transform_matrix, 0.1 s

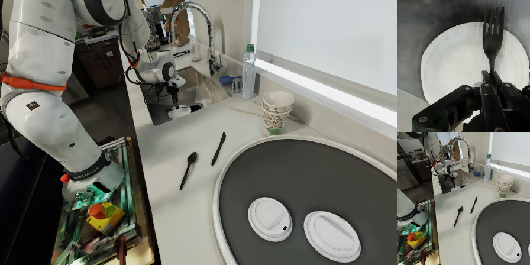R 417 407 -132, -5 1 -100, 28 96 0, 6. Camera 276 -495 435, 20 71 -67, 91 -39 -15
matrix: -0.959 0.278 -0.047 0.417 0.278 0.960 0.014 0.407 0.049 0.000 -0.999 -0.132; gripper: 0.006

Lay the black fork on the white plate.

matrix: -0.967 0.254 -0.022 0.434 0.253 0.967 0.004 0.411 0.022 -0.002 -1.000 -0.135; gripper: 0.000
